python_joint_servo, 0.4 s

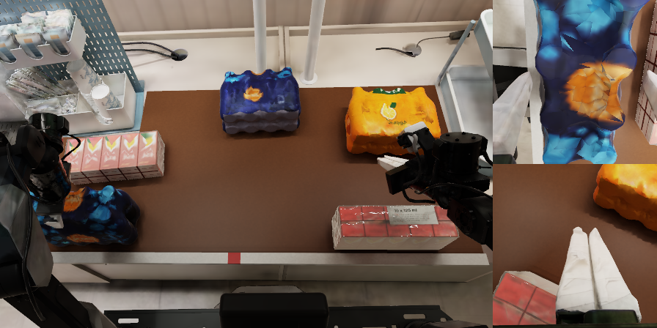R joints 4 87 -49 5 15 -12, 344 -254 219, 70 32 -64, 40 -92 -3, 0. L joints 11 109 -92 71 17 -82, 279 434 204, 1 28 -96, 100 6 2, 97. Camera -23 3 908, 47 4 -88, -1 -100 -6
right.servo_j([0.078, 1.519, -0.854, 0.085, 0.257, -0.213])
right.gripper.move(0.000)
left.servo_j([0.186, 1.910, -1.601, 1.234, 0.303, -1.435])
left.gripper.move(0.097)

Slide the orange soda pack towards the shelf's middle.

right.servo_j([-0.337, 1.821, -0.975, -0.045, 0.644, -0.492])
left.servo_j([0.136, 1.924, -1.686, 1.322, 0.354, -1.477])
left.gripper.move(0.098)
